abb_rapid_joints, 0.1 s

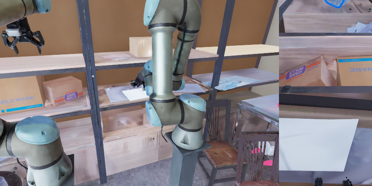R joints 80 -78 148 -210 -80 -9, 511 -210 122, 76 6 -65, -8 100 0, 24. L joints 72 -126 113 -103 -82 -15, 375 367 408, 44 1 -90, 0 100 1, 87. Camera -538 142 545, 86 -31 -40, -34 -94 1
T_ROB_R: MoveAbsJ [80.3,-77.5,147.6,-209.5,-79.9,-8.7], vmax, fine, tool0;
T_ROB_R: g_MoveTo 24.3;
T_ROB_L: MoveAbsJ [72.0,-125.8,112.9,-102.9,-81.9,-15.1], vmax, fine, tool0;
T_ROB_L: g_MoveTo 87.4;

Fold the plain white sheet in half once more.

T_ROB_R: MoveAbsJ [81.5,-71.9,146.4,-216.3,-80.3,-7.3], vmax, fine, tool0;
T_ROB_R: g_MoveTo 24.7;
